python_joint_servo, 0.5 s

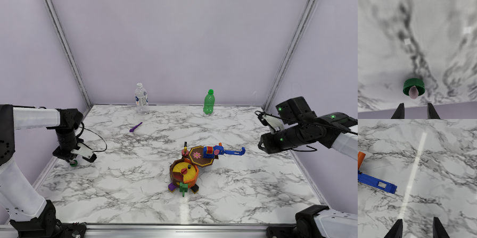R joints 20 59 54 -54 3 3, 247 -317 186, 51 14 -85, 27 -96 1, 29. L joints 3 97 58 -49 -14 103, 284 460 46, 2 26 -97, -99 15 2, 27. Camera -174 1 659, 77 -1 -64, 0 -100 1
right.servo_j([0.354, 1.034, 0.949, -0.937, 0.047, 0.060])
right.gripper.move(0.029)
left.servo_j([0.056, 1.687, 1.005, -0.860, -0.252, 1.793])
left.gripper.move(0.027)

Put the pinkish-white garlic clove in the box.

right.gripper.move(0.030)
left.servo_j([0.073, 1.730, 0.968, -0.774, -0.260, 1.788])
